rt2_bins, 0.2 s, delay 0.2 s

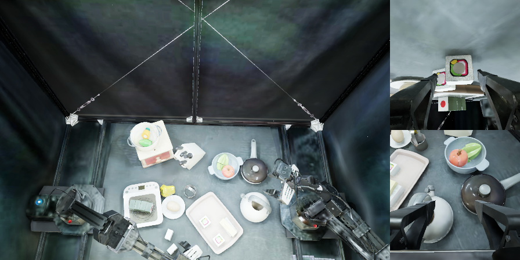R 99 -297 137, 26 66 -70, 91 -42 -6, 59. L -148 68 35, 42 41 -81, -70 71 -1, 54. Camera -222 1 1247, 44 0 -90, 2 -100 2

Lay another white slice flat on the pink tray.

0 128 128 128 128 128 128 0 128 128 128 128 128 128 22
